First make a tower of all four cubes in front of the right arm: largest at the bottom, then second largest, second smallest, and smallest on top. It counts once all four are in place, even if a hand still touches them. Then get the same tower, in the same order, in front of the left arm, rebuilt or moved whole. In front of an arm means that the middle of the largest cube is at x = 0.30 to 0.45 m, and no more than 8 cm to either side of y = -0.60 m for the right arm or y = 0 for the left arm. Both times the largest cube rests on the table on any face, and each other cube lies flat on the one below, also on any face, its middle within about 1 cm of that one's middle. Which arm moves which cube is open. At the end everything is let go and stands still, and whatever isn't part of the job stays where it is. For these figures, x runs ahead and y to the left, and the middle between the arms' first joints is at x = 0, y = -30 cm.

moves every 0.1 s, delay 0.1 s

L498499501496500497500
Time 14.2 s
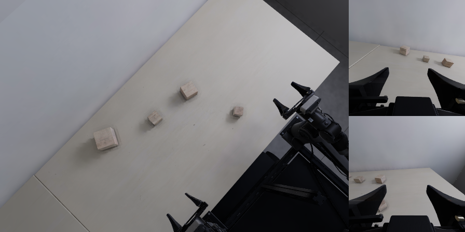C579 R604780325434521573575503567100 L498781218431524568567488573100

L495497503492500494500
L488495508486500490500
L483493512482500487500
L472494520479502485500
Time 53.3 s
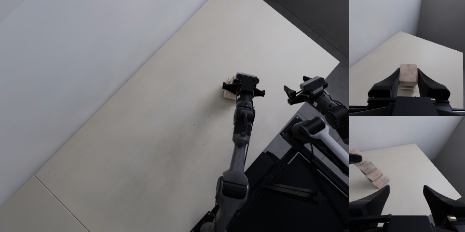C579 R615778333467564570589497545083 L567776344518558580598500479038

L500503500
L500502500
L500502500
hold
L500501500500500499540
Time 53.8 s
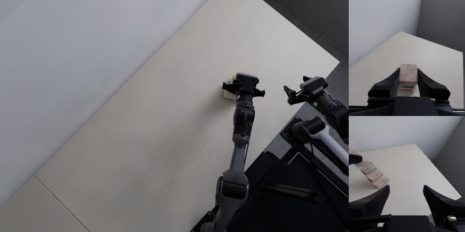C579 R615778333467564570589497545083 L567777344518558580598499479038

L500501500500500500540
L500501500500500500540
L500501500500500500535
L500500500500500500519
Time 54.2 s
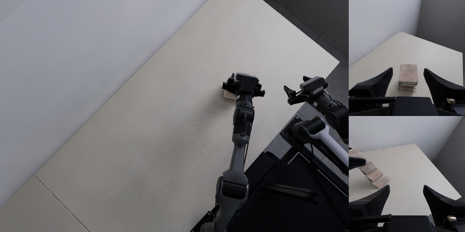C579 R615778333467564570589497545083 L567777344518557580598499479086

L500500500500500500507
hold
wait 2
L498493491
L496487482
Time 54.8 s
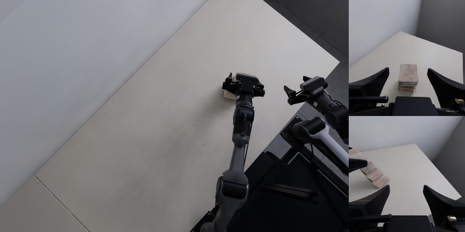C579 R615778333467564570589497545083 L567777344518558580598499479099

L494487474
L493488470503500499500
L494504476505500499500
L495519483506500499500
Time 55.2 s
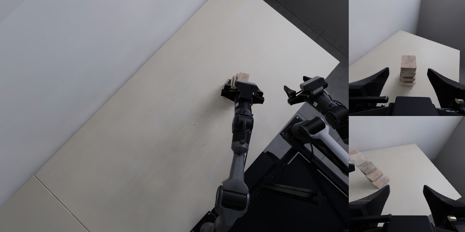C579 R615778333467564570589497545083 L565775335518558580598499478099

L496531490506500499500
L497537493506500499500
L497543494508499498500
L497550493510500498500
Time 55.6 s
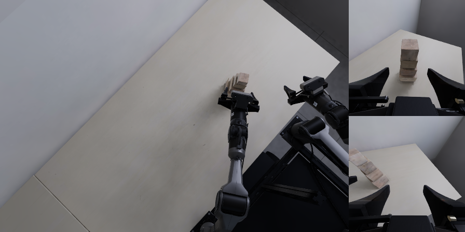C579 R615778333467564570589497545083 L564786331519553583598499478099

L498552491509500497500
L498550490508501498500
L499536491507501498500
L499525493506501498500
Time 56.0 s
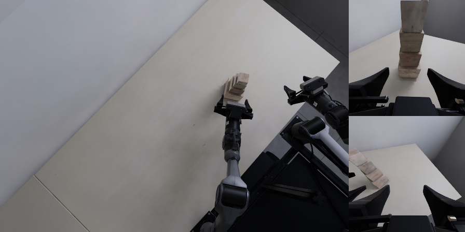C579 R615778333467564570589497545083 L562801327519546587598500479099

L500512496504501498500
L501504499
L502501500
L502502500
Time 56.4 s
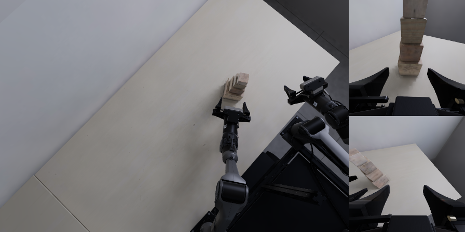C579 R615778333467564570589497545083 L562807326520540589598499479099

L502502500
L502502499
L501502499
L501502500
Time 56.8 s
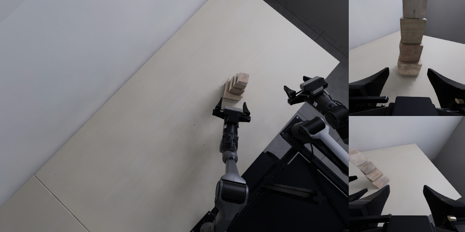C579 R615778333467564570589497545083 L562807326520540589598499478099

L500502500
hold
hold
hold
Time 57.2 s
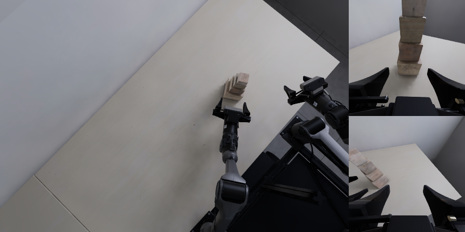C579 R615778333467564570589497545083 L562807326521540589598498478099

hold
L504505508
L508510515
L511514525
L511516531
L511516533
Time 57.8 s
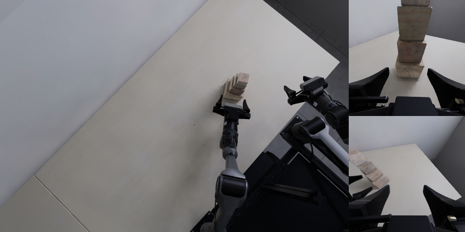C579 R615778333467564570589497545083 L563811331521540589598498478099

L511516532
L509513525
L508510520
L506505511
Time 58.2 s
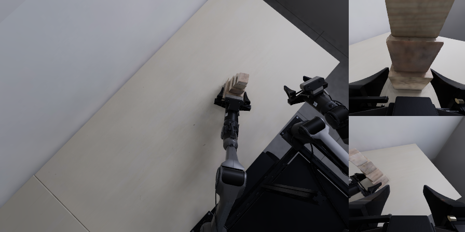C579 R615778333467564570589497545083 L566817341521540589598498478099

L505501506
L504499502
L504498501
L504498501
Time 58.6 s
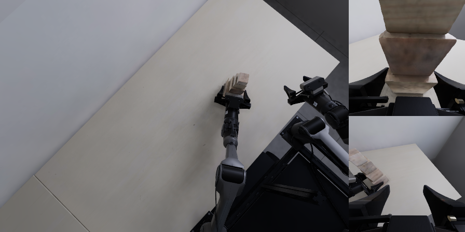C579 R615778333467564570589497545083 L566819343521540589598498478099

L504498501
L503498501
L502499501
L500499500
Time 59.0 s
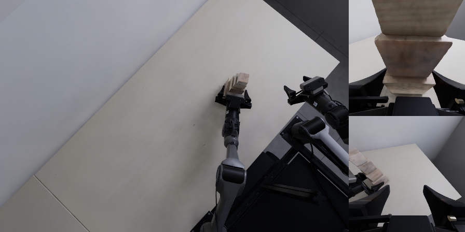C579 R615778333467564570589497545083 L567818343521541589598498478099

L500500500500500501460
L500500500500500501460
L500500500500500501460
L500500500500500501460
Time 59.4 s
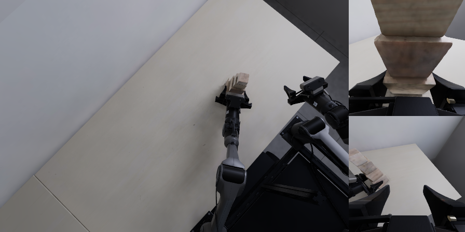C579 R615778333467564570589497545083 L567818343520541589598499478080

L500500500500500501460
L500500500500500501460
L500493499
L500487499
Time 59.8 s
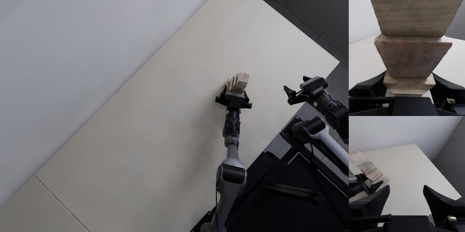C579 R615778333467564570589497545083 L567818343520541589598499479080

L499480499
L499473499
L497468500
L495463502504499499490
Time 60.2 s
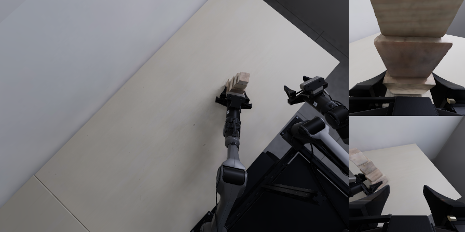C579 R615778333467564570589497545083 L567818342519546587598499478080

L490462500506498498490
L486460498508497498490
L474462491510494498490
L463462487511491497490
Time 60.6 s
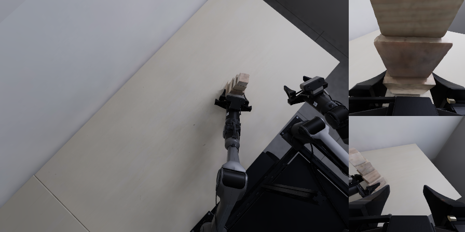C579 R615778333467564570589497545083 L565817338518550585598500479080

L450463480512488497490
L442464476512486497490
L437464473512484498490
L436465471512483498490
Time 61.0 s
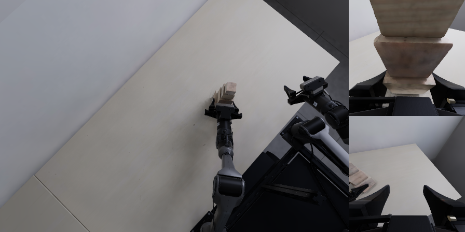C579 R615778333467564570589497545083 L550817327509551586600500490080

L436464471512482499490
L436464471513482500490
L435465470513481500490
L434467469513481501490
